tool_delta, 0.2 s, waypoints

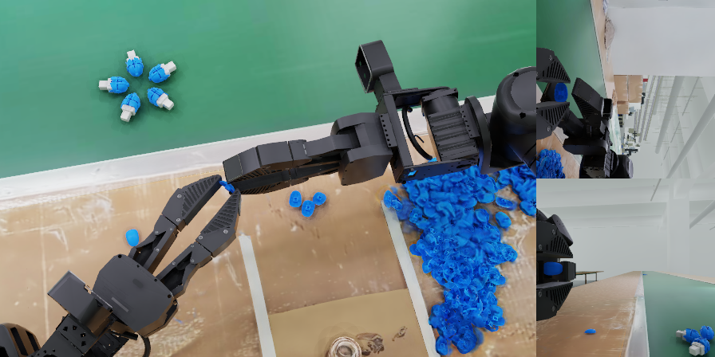R -37 636 249, -97 0 -23, 0 100 -1, 29. L -52 638 227, 61 0 79, 79 0 -61, 23. Camera 768, 0 93 36, 100 0 0

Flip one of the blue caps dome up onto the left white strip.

R498498502500500500480 L500500500500500500494
